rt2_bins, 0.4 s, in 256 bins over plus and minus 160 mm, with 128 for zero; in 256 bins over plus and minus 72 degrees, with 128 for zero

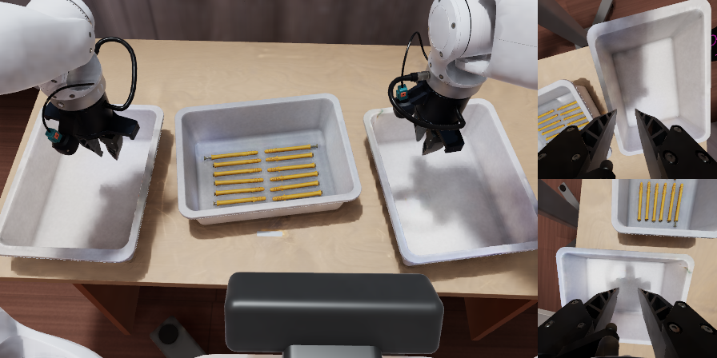R 457 -213 170, 0 1 -100, 98 18 0, 26. L 442 296 167, 0 -2 -100, 26 97 -1, 26. Camera -10 32 835, 51 1 -86, 1 -100 0

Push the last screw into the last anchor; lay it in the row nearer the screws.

1 128 128 128 128 128 128 172 128 128 128 128 128 128 171
